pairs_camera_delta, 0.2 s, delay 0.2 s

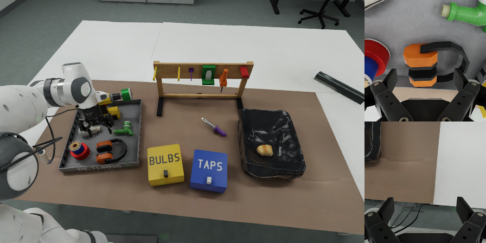R 732 123 500, 2 43 90, 100 0 -2, 88. L -389 65 897, 8 82 56, 98 -17 10, 88. Camera 866, -1 -58 -81

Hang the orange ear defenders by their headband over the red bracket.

R: position x=+0 y=+0 z=+0 | L: position x=-3 y=+39 z=+23 rotation rx=+0.5 ry=-2.5 rz=-2.5 grip=-1
